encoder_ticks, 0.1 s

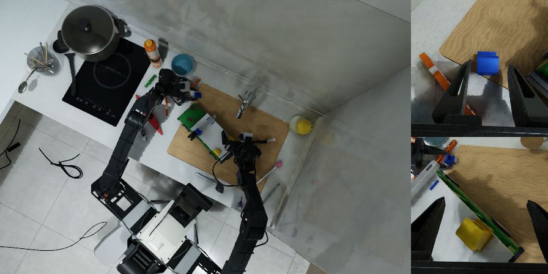R joints 40 118 -103 -6 5 2, 493 54 137, 51 70 -50, 59 -71 -39, 93. L joints 16 120 -84 -22 -55 35, 540 333 30, 57 -66 -49, -76 -65 0, 40. Camera 237 8 1458, 12 10 -99, 65 -76 1
2506,3394,874,1979,2102,2070,93,2225,3413,1090,1799,1417,2441,40

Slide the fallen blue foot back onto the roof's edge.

2506,3394,874,1979,2102,2070,93,2218,3421,1076,1808,1425,2439,41
